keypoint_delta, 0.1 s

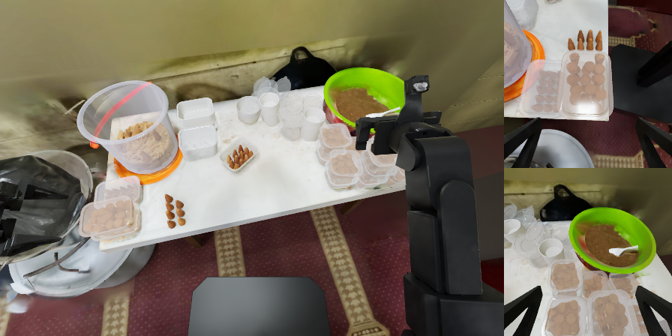R 283 374 330, 6 52 85, 99 -12 1, 99. L -431 481 154, 67 72 17, 26 -2 -96, 99. Base. Camera 623, 0 87 50, 100 0 0

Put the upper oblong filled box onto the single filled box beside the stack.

R500500500 L502499501502500494500500503 B500500500
